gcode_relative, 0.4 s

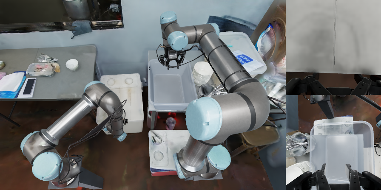R 499 -250 1083, -8 -20 -98, 6 98 -21, 50. L 471 153 348, 11 1 -99, 2 -100 -1, 87. Camera -160 -40 1799, 55 -2 -84, -5 -100 -1

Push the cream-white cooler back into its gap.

T1 G91 G1 X0.0 Y0.0 Z0.0 A0.0 B0.0 C0.0 S50.1
T2 G91 G1 X8.1 Y1.3 Z-2.5 A-0.1 B0.6 C-0.1 S87.5
